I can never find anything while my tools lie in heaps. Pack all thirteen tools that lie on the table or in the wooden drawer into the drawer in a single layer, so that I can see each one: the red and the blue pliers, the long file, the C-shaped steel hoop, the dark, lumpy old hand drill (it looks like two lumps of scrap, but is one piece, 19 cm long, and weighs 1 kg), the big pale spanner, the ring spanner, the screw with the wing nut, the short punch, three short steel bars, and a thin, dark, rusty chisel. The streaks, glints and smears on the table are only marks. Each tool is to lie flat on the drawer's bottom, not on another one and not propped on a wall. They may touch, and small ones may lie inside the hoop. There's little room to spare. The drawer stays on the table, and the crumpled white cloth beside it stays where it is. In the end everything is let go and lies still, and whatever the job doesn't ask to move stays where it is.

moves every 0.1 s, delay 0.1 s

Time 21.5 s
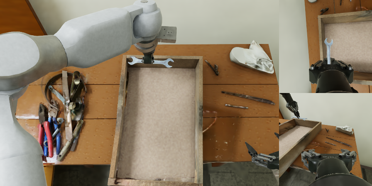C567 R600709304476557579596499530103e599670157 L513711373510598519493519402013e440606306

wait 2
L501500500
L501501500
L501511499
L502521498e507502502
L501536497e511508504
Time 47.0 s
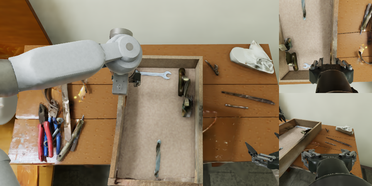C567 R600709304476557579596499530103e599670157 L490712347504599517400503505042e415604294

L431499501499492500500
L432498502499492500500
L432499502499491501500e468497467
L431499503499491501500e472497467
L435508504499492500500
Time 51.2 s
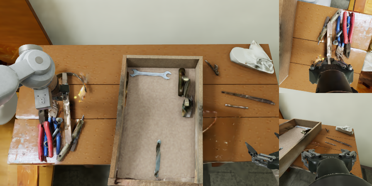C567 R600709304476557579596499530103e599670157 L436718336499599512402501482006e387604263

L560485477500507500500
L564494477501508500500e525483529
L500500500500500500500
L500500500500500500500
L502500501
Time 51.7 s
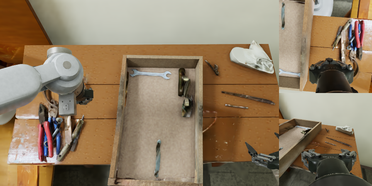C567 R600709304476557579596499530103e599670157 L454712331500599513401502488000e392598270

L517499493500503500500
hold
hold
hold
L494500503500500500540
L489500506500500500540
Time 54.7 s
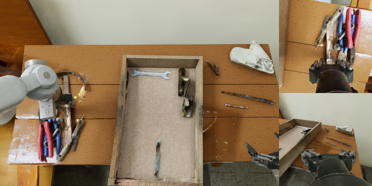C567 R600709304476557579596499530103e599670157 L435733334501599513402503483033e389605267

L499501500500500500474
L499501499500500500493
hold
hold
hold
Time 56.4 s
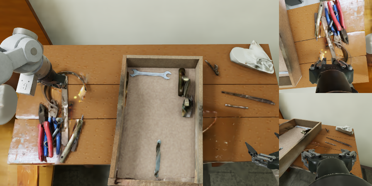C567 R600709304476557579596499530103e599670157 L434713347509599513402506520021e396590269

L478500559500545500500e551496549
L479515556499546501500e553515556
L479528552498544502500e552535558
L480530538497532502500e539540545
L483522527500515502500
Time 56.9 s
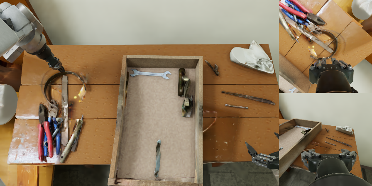C567 R600709304476557579596499530103e599670157 L428720367517598504435508575021e414590289

L491506517502505501500
L499500507
L502497504
L502498502
L502499502
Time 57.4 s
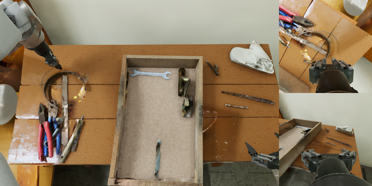C567 R600709304476557579596499530103e599670157 L424724372516599503441507581021e418598295

L501499501
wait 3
L497500498
L493500496
L485501491499499499500
L478502487
L481510489498498500500
L488517492
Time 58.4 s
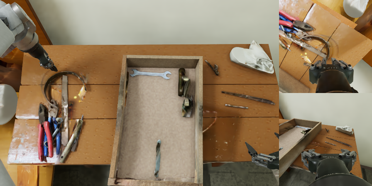C567 R600709304476557579596499530103e599670157 L419724370517598503441508580021e416598293

L495525495
L498527499
L499521500
L500514500
L500507502501500499480
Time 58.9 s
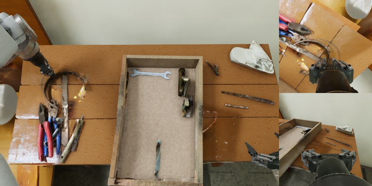C567 R600709304476557579596499530103e599670157 L417734367517599501441509580021e416604295

L501505500500500499480
L500503500500499500488
L499502500
L499502499
L499502499
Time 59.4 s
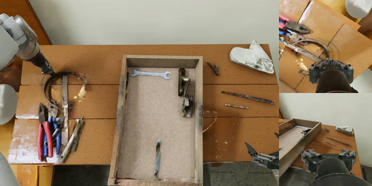C567 R600709304476557579596499530103e599670157 L417736368518598502440509580005e416605295

L499502499
L499502499
L499502499
L499502499
L499502499
L499502499
L499502499
L499502499
L499502499
L499492499
L499483499
L507462498500501500497
L514446497500502499497
L536446495500505498498
L549458491500507499498
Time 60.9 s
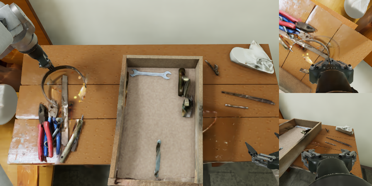C567 R600709304476557579596499530103e599670157 L421720368518598502442508581004e416595292

L565478486499510499498
L571490486500511498498
L573498484500511498498
L571498485500510498498
L572498486500510498498e530490510
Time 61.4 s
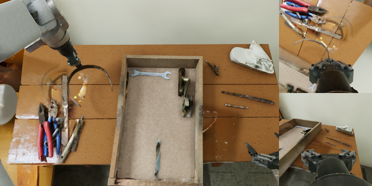C567 R600709304476557579596499530103e599670157 L449713364519598500454508588004e422584291

L571498487500510498498e533492511
L570498487500511499498
L569498488500510499498
L570499487499510498498
L570499487499510498498
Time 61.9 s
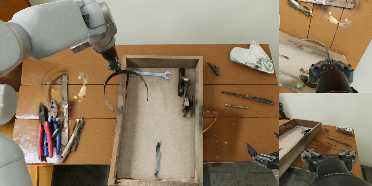C567 R600709304476557579596499530103e599670157 L488712359521598497472509596004e439582298

L564498489500509499498
L559497491500508499498
L541498495500505499498e514510506
L526498497500503499498e504511505
L511498500
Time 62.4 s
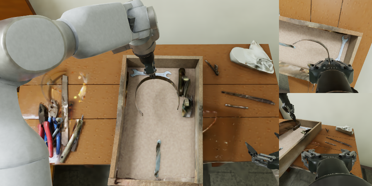C567 R600709304476557579596499530103e599670157 L516713355522597494486510598004e453585302

L504497502
L500498501
hold
hold
hold
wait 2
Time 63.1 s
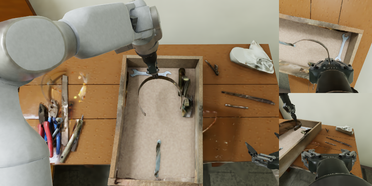C567 R600709304476557579596499530103e599670157 L517712355523597494486510599004e452586303

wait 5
L500500500499500499498
L500508500
L500516501498499499498
L500531499e496527509
L500540500e497533511
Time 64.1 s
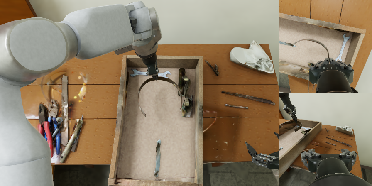C567 R600709304476557579596499530103e599670157 L518716355524597492486511598004e453590304

L500542499
L500538501
L500528502
L499520500
L500508502501500500514e493512502
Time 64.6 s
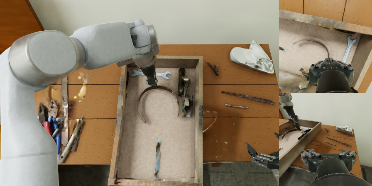C567 R600709304476557579596499530103e599670157 L518734355524597491486513598004e453603308

L500503501501500500507e491509501
L501500499500500499505
L499502498
L499502498
L499502498
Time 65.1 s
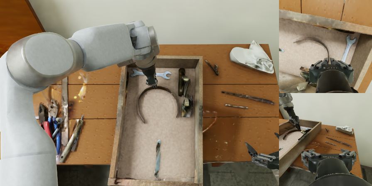C567 R600709304476557579596499530103e599670157 L518734356524597492486511598011e451605308

L499502498
hold
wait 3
L500491500
L500482500
L494462500499497500500
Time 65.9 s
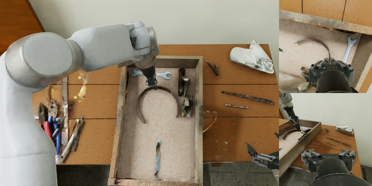C567 R600709304476557579596499530103e599670157 L518734355524597492486512598011e451605308

L489449497499494500500
L472451494498487501540
L459462487497482501540
L444481482496477501540
L440493479495474501527e461472474
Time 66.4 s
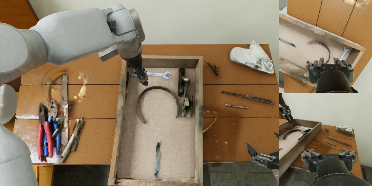C567 R600709304476557579596499530103e599670157 L504713352525597494464514592045e435590299

L437501475493473501516e467473473
L435499479495474501507
L433500479495473500500
L436501478494473499500e466485467
L438500479494473498500e474482467
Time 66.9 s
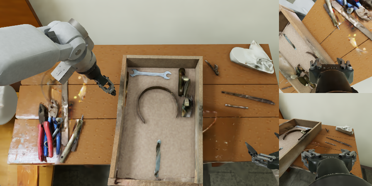C567 R600709304476557579596499530103e599670157 L472712341528596498425523562066e413582283

L435499482496472499500
L435500481496472498500
L437500479495473497500e474492463
L436502481496472497500e482490466
L435502483497472497500
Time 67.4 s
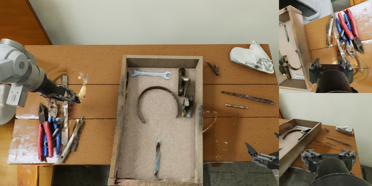C567 R600709304476557579596499530103e599670157 L444712332531595504407530522066e400577266

L440516483497474496500
L446528485497477496500e487510489
L461528490498484498500e498506503
L472522494499490500500
L489510499500495500500
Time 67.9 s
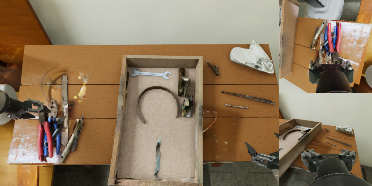C567 R600709304476557579596499530103e599670157 L416722323533593514409536480066e392580256

L495503500e502499503
L499499502e504497503
hold
hold
hold
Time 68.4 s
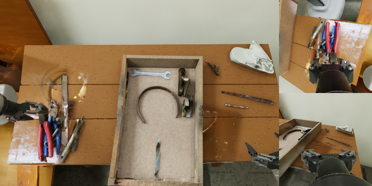C567 R600709304476557579596499530103e599670157 L414724322533593515409536477066e392580256

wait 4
L501500496
L501500492
L504499483
L504500477e506487496
L505507479e506492503
L504511486
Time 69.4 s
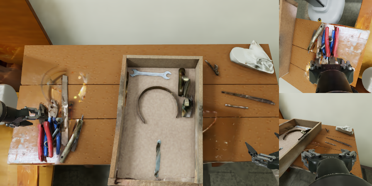C567 R600709304476557579596499530103e599670157 L415724317533593515409535477066e393578255

L503519493
L502525496
L500521499
L499514501
L500507502500500500491
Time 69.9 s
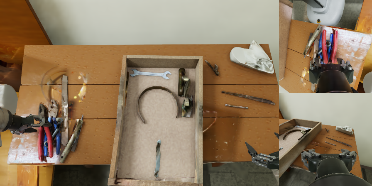C567 R600709304476557579596499530103e599670157 L416733314533593515409536477066e392582258

L500504500500500500491
L501501501500500500460
L501500500500500500460e503498503
L500500500500500500460
L500500500500500500460
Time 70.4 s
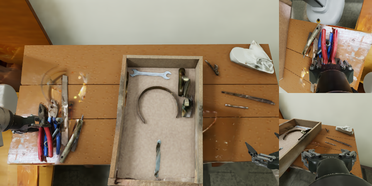C567 R600709304476557579596499530103e599670157 L416734314533593515409536477050e392583259

L501500500500500500460
hold
L500491500
L500482500
L508462500
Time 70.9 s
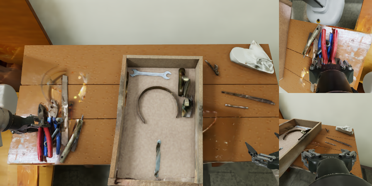C567 R600709304476557579596499530103e599670157 L416733314533593514409535477050e392583259

L516447498500502502490
L534449494500505505490
L548458489500506508490
L564477483499508509490
L570490483499509510490
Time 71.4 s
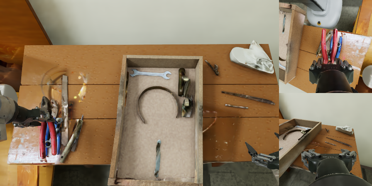C567 R600709304476557579596499530103e599670157 L429711313524596513405526481050e406562255

L573499480499509510490
L570501480500510510490
L570501480500510510490e547493531
L569501481500509511490e549498532
L569500482501510511490
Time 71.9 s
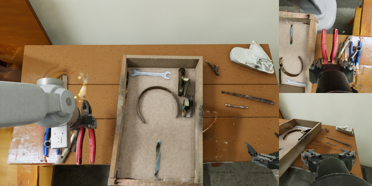C567 R600709304476557579596499530103e599670157 L463710307507599510400507494050e429554269

L569500483501510510490
L563501486501509509490e545515531
L559500490502508509490e535523531
L544500494502505505490
L530500496502504503490
